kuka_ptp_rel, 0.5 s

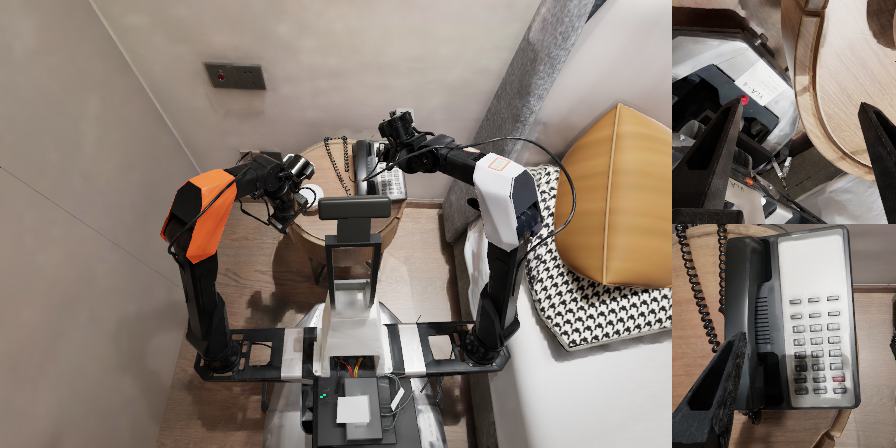R joints 37 105 -97 29 -32 27, 437 -135 316, 72 -1 -70, -7 -100 -5, 82. L joints -38 105 -87 55 8 -85, 289 144 213, 9 -6 -99, 74 -66 11, 67. Camera -133 28 992, 47 0 -88, -3 -100 -2

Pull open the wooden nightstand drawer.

R: PTP_REL {A1 2.93, A2 8.12, A3 -8.97, A4 3.77, A5 -2.60, A6 1.91}
R: GRIP(76.8)
L: PTP_REL {A1 -2.81, A2 9.39, A3 -4.36, A4 1.19, A5 0.26, A6 -6.21}
L: GRIP(65.9)
